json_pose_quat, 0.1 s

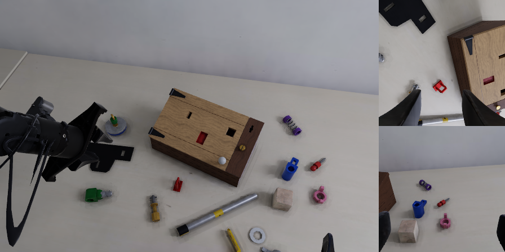R 179 -314 196, 97 -6 -22, -8 -100 -6, 100. L 282 178 205, 46 -26 -85, 70 -48 53, 40. Camera 9 -63 697, 59 12 -80, 20 -98 0
{"right": {"position": [0.179, -0.314, 0.196], "rotation": [0.001, 0.779, -0.048, 0.625], "gripper": 0.100}, "left": {"position": [0.282, 0.178, 0.205], "rotation": [0.233, 0.848, 0.453, 0.147], "gripper": 0.040}}

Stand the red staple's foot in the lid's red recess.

{"left": {"position": [0.311, 0.105, 0.158], "rotation": [0.182, 0.788, 0.588, -0.011]}}
